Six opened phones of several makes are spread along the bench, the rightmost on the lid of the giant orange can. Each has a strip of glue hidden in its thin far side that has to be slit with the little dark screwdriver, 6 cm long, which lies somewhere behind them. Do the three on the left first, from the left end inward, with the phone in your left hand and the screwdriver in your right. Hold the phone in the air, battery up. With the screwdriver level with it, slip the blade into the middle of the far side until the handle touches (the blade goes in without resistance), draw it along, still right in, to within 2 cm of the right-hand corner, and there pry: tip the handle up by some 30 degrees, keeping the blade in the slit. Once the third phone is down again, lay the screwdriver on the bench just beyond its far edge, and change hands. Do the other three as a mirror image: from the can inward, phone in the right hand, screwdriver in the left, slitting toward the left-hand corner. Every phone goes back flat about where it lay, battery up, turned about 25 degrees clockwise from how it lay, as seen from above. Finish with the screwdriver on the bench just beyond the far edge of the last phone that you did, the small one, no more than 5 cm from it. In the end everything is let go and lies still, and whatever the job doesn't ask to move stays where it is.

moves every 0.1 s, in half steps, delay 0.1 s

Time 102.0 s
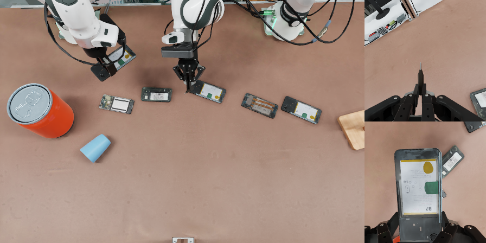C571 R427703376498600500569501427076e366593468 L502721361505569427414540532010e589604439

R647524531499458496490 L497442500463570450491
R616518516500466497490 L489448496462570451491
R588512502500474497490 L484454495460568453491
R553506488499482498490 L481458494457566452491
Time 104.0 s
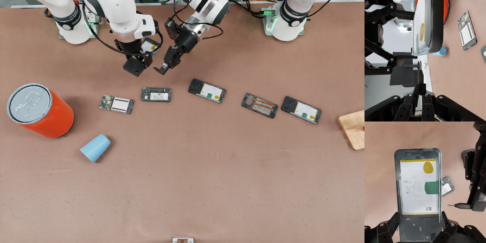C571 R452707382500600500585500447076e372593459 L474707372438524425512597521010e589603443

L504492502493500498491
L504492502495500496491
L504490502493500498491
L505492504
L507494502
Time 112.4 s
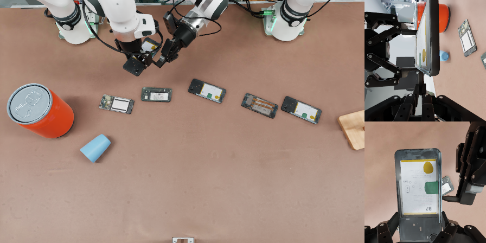C571 R452707382500600500584500446076e372593459 L471704378435521427512598517010e589602445

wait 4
L500500500
hold
L501502502
R498498497
R495498496
R489498488500502500490
R484498482500504500490
R477498475500506500490 L498502501
R474498472500508500490
R473498473500508500490
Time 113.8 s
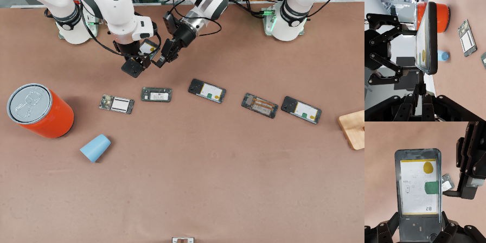C571 R450707380500600500583500444076e372593458 L471704378435521427512598517010e589602445

R473498473500508500490
R473498473500508500490
R473500473500508500490
R472500476500508500490
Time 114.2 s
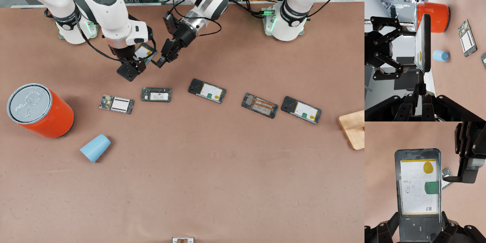C571 R447707376500600500581500441076e372593458 L471704378435521427512598517010e589602445

R472500476500508500490
R472500476500508500490
R473500477500508500490
R479500481 L500502500
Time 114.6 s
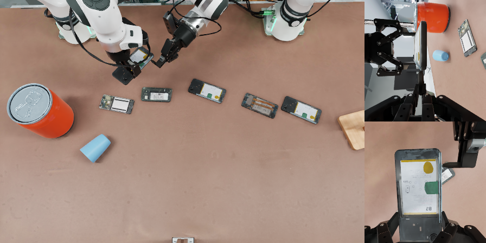C571 R443707373500600500578500437076e371593457 L471704378435521427512598517010e589602445

R482500486
R488500491 L502502499
R494500495 L503502498
R495500496 L503500498498498497491
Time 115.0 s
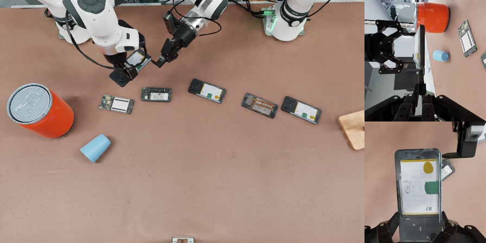C571 R441707371500600500576500436076e371593457 L471704378435521427512598517010e589602445

R496500498 L503500498496498495491
R496500498 L503496498490498490491
R496500498 L503492498484498485491
R496500498 L503490498477498479491
R496500498 L504490499476496478491
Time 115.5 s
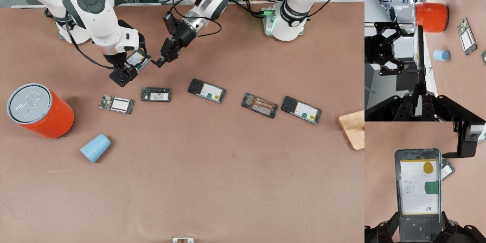C571 R440707371500600500576500435076e371593457 L471704378435520427516598512010e589602445

L504490499475494476491
L504492499475494476491
L504492499474494475491
L504494499475494473491
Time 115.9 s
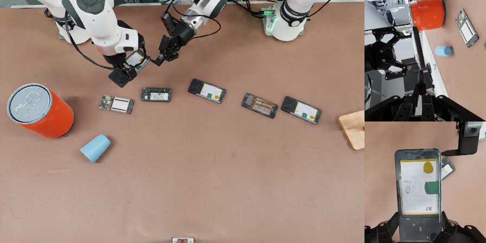C571 R440707370500600500576500435076e371593457 L470702379437517424526596500010e589602446

L504496499475494473491
L504496499478494474491
L502496499478494474491
L502494499480494473491
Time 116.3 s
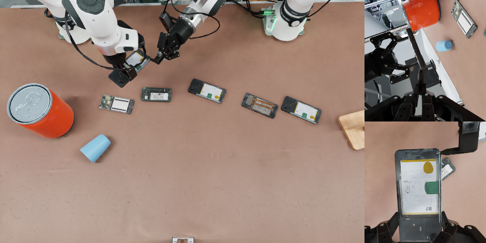C571 R440707370500600500577500436076e371593457 L470700379439515422537592488010e588602447

L500496497483494477491
L499496496487496482491
L499498496492496489491
L501498494497494492491
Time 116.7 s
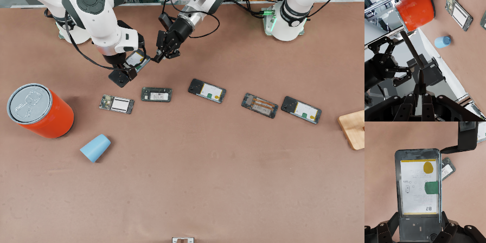C571 R440707370500600500577500436076e371593457 L470699380440514421546587481010e588602447

L501500494498494494491
L500500493498494494491
L500500493499494496491
L500500493499494496491
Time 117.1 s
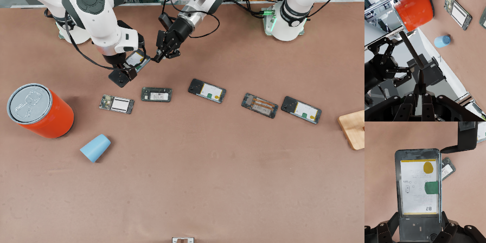C571 R440707370500600500577500436076e371593457 L470699380441514421547586480010e588602448

L500498493
L498500494
L499502496
L500504497
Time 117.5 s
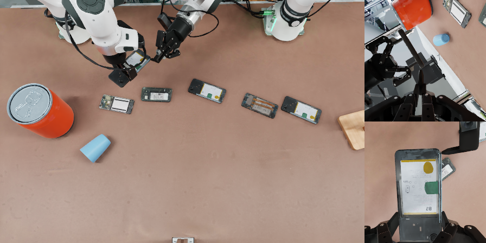C571 R440707371500600500577500436076e371593457 L470699380442515420548585481010e588602448

L499504498
L499504498
L497504500
L497504500
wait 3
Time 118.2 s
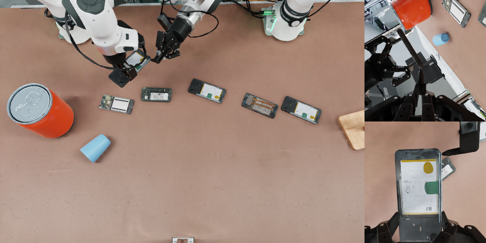C571 R440707371500600500577500436076e371593457 L470699379443515419549585481010e588603448

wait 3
L504496499
L508494497
L516490488501500502491
L523486481502500503491
R497498500500504500490 L533490468512498513491
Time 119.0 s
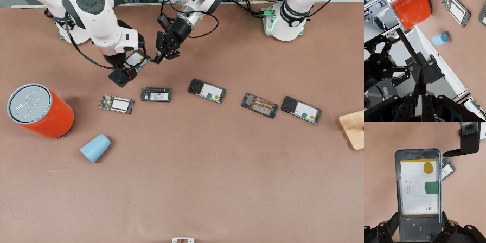C571 R440707371500600500577500436076e371593457 L470699378443515419549585481010e587603447

R493498498 L540494460522498523491
R468492491500518500490 L545504449535494537491
R445488486500530500490 L546510444543494548491
R402478478500552500490 L551512435544492549491
